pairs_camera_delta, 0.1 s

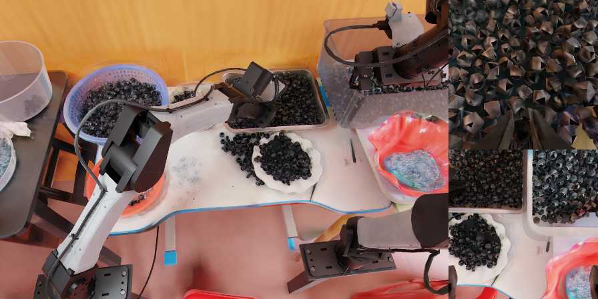R 306 -138 573, -7 9 99, 99 -9 7, 98. L 124 -111 848, 47 -1 88, 71 60 -37, 14. Camera 708, 1 -53 -85

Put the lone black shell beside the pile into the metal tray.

R: position x=+0 y=+0 z=+0 | L: position x=-1 y=-8 z=+0 rotation rx=+0.5 ry=+0.0 rz=-1.3 grip=-6
